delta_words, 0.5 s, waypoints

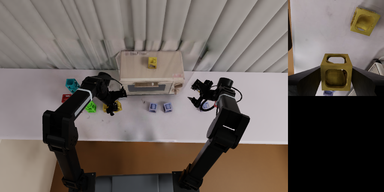R 288 848 402, -48 74 47, -62 10 -78, 83. L -155 838 311, 30 95 -7, -27 15 95, 44. Camera 960, 0 91 41, 100 0 0

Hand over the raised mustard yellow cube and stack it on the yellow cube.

R right 50 down 21 away 41 tipnear 6 cw 8 tipright 2 open 1 L left 53 down 17 away 19 tipaway 3 cw 9 tipleft 11 close 20
